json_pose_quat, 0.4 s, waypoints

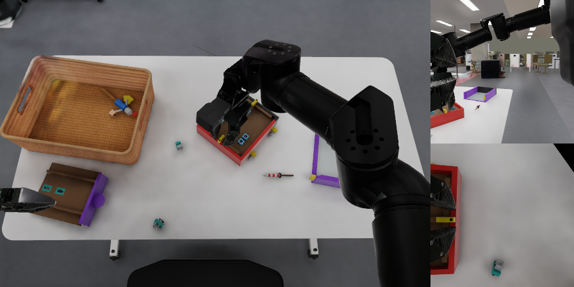R 498 -29 64, -21 16 -96, 61 79 0, 25. L 267 297 289, 7 -99 -14, -3 14 -99, 18. Camera 146 -6 872, 39 -1 -92, 2 -100 2
{"right": {"position": [0.498, -0.029, 0.064], "rotation": [0.126, -0.321, -0.938, -0.042], "gripper": 0.025}, "left": {"position": [0.267, 0.297, 0.289], "rotation": [0.018, -0.036, 0.754, -0.655], "gripper": 0.018}}

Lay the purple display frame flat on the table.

{"right": {"position": [0.497, -0.060, 0.096], "rotation": [0.092, -0.361, -0.928, -0.009], "gripper": 0.027}, "left": {"rotation": [0.017, -0.035, 0.754, -0.655], "gripper": 0.019}}
